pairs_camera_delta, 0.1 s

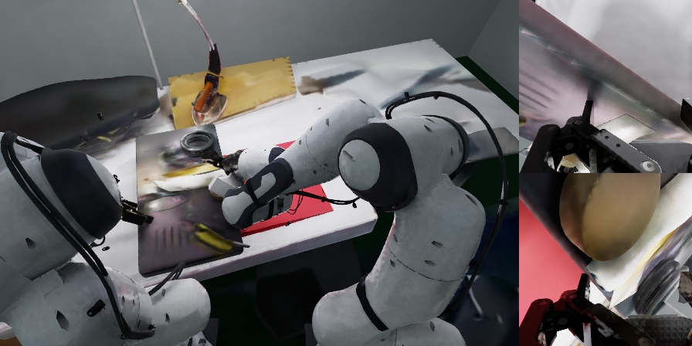R -137 -18 1017, -55 2 83, -75 -45 -48, 88. L -343 121 947, 51 32 80, -72 -35 60, 88. Camera 957, 0 -58 -81

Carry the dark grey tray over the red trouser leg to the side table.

R: position x=+36 y=-16 z=+3 rotation rx=-0.4 ry=+1.4 rz=+4.6 | L: position x=+69 y=-24 z=+12 rotation rx=+0.8 ry=+1.0 rz=-0.1
